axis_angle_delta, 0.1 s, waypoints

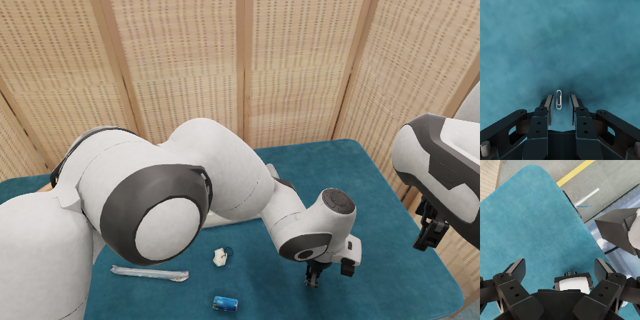R 290 -402 299, -3 -1 -100, -89 45 2, 85. L 325 -230 20, -1 1 -100, -95 31 1, 22. Camera -53 -23 832, 72 -2 -70, -2 -100 1

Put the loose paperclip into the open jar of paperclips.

right position: 0.0 0.1 0.0; rotation: 0.43 0.26 0.87 0.5
left position: 0.2 -0.2 -1.2; rotation: -0.23 -0.94 0.26 0.5; gripper: 0.0
